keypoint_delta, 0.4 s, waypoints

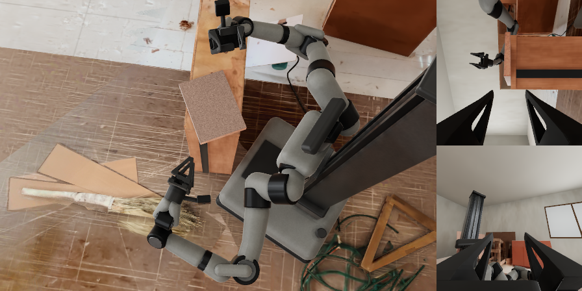R 34 894 579, 14 -70 -70, -98 -1 -19, 59. L -89 1130 301, 40 0 92, 0 100 0, 59. Camera 1743, 0 95 30, 100 0 0

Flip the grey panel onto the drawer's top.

R500500500504500501495500499 L502499501502502500502493498
